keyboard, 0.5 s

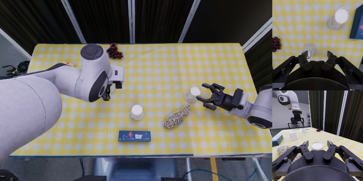R 343 737 309, -85 12 51, 51 1 86, 72. L -133 713 305, -1 100 4, 1 4 -100, 75. Camera 835, 1 92 39, 100 -1 0

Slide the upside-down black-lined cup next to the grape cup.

R> x1 L> a19 f12 w32
